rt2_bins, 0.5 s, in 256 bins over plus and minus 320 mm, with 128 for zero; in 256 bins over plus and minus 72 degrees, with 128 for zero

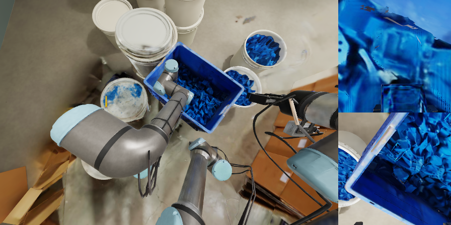R 379 -289 927, 47 1 -88, 1 100 2, 87. L 536 61 527, -11 -3 -99, 19 98 -5, 49. Camera 248 74 1308, 13 1 -99, 2 -100 -1

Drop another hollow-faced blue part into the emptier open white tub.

0 128 128 128 128 128 128 2 130 129 161 128 128 128 152
